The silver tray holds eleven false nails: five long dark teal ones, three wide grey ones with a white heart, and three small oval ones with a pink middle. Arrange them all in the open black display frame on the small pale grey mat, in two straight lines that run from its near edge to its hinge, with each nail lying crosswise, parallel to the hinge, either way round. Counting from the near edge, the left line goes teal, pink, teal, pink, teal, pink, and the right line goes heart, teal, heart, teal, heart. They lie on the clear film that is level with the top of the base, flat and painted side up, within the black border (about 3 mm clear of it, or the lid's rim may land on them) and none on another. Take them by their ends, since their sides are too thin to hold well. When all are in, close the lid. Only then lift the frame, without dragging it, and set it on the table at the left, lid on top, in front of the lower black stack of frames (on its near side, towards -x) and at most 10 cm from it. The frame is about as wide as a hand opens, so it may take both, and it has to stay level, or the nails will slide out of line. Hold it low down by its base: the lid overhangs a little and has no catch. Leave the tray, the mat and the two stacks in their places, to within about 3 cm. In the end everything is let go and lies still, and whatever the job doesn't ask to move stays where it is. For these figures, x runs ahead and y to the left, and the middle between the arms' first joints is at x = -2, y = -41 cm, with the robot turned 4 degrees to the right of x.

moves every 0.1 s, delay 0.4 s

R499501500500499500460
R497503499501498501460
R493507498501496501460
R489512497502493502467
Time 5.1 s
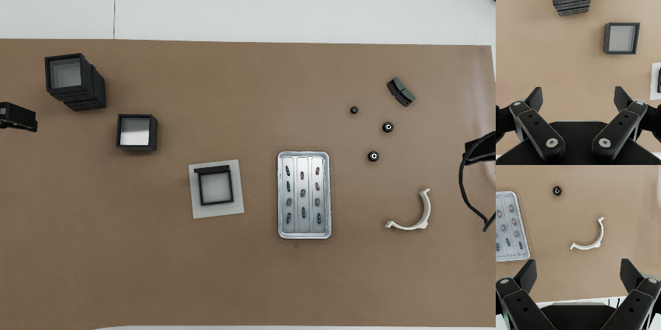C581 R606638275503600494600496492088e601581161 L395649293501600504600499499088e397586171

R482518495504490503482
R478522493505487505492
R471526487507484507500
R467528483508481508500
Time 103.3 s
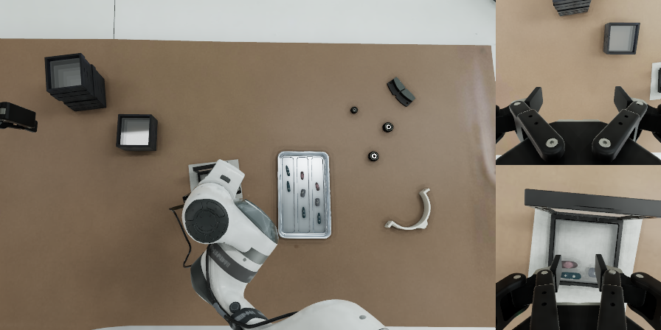C581 R483716270494597522595500530040e563599182 L395649293501600504600499499088e397586171

R544492480496471500500
R544493479497471500500
R544493479498471500500
R543492478500472502500
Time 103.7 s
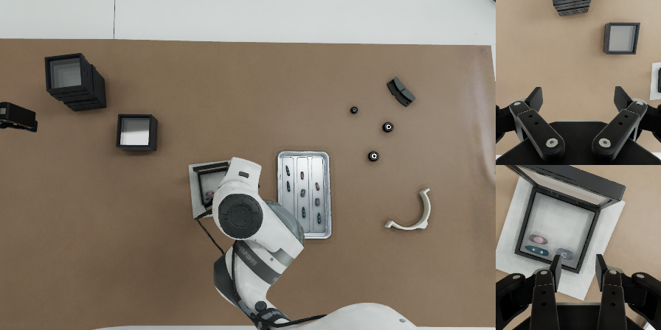C581 R495714268491598516585499553040e571594181 L395649293501600504600499499088e397586171

R543491478501472503500
R544491478501472504500
R544491478502471505500
R544491479502471506500
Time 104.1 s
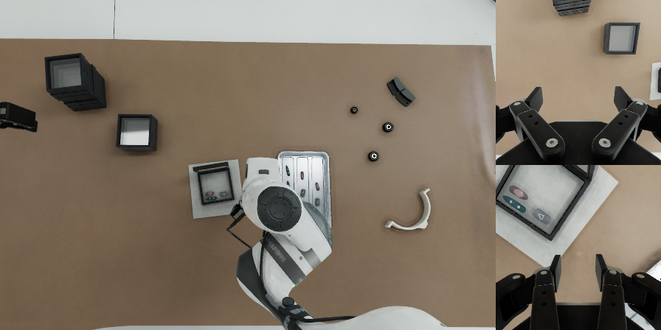C581 R508715265488599511567500575040e578590178 L395649293501600504600499499088e397586171

R544491479503471506500
R543493479503472506500
R541494479502473506500
R528494483502481505500
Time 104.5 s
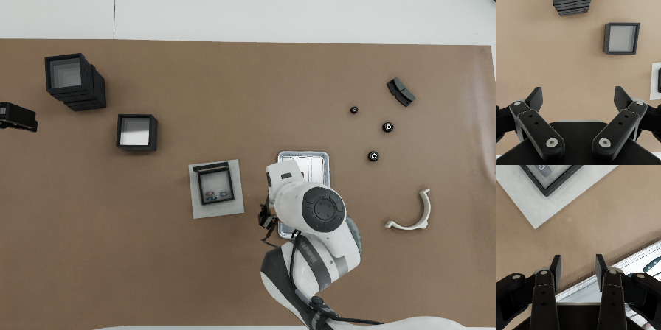C581 R520715262481598508543501590040e584587174 L395649293501600504600499499088e397586171

R524497484501483504500
R521499485500484503500
R516499486500487503500
R515500487499489503500
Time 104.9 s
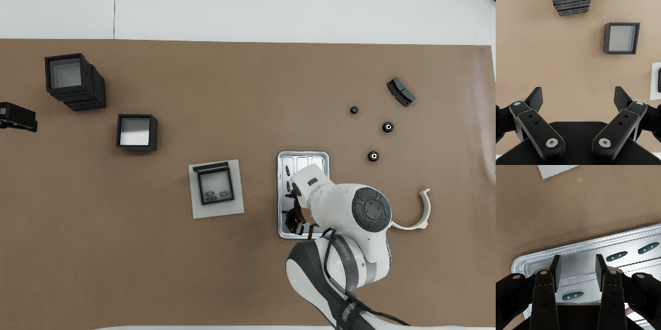C581 R533715259475597505520500598040e589585170 L395649293501600504600499499088e397586171

R512501487499490503500
R511501488499490503500
R507499489498492503500
R505500490498494502500
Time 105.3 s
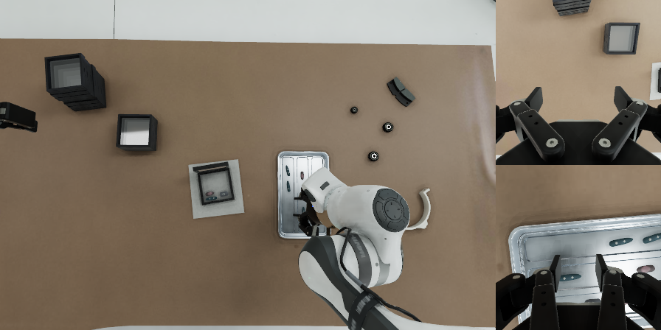C581 R538717258473596503508499600040e590584170 L395649293501600504600499499088e397586171

R503501491498495502500
R502503492498496502500
R502506492499496502500
R502507494499496502500
